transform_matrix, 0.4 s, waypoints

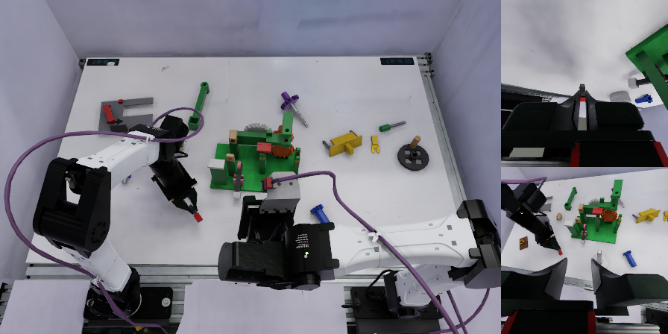R 143 5 247, 91 18 -37, 11 -97 -20, 46. L 228 176 52, -9 -16 -98, 57 -82 7, 9. Camera -155 3 955, 48 2 -88, 0 -100 -2
right matrix: 0.399 0.108 0.910 0.143 -0.138 -0.975 0.176 0.005 0.906 -0.196 -0.374 0.247; gripper: 0.046
left matrix: 0.816 0.570 -0.094 0.228 0.554 -0.818 -0.155 0.176 -0.165 0.075 -0.983 0.052; gripper: 0.009

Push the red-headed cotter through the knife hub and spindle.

right matrix: 0.536 0.090 0.840 0.199 -0.252 -0.932 0.261 0.048 0.806 -0.351 -0.476 0.266; gripper: 0.043
left matrix: 0.672 0.739 -0.033 0.252 0.688 -0.641 -0.340 0.155 -0.273 0.205 -0.940 0.110; gripper: 0.000
